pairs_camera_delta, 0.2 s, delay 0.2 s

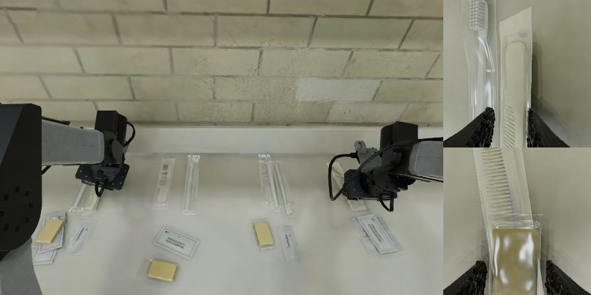R 347 116 660, 2 37 93, 100 3 -3, 46. L -317 84 656, -49 32 81, 85 36 38, 26. Camera 548, 3 -73 -69

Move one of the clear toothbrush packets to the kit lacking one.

R: position x=-5 y=-3 z=+9 rotation rx=+1.7 ry=-2.3 rz=+0.3 grip=+1 | L: position x=-3 y=+1 z=+5 rotation rx=+0.5 ry=+0.0 rz=+0.7 grip=+1
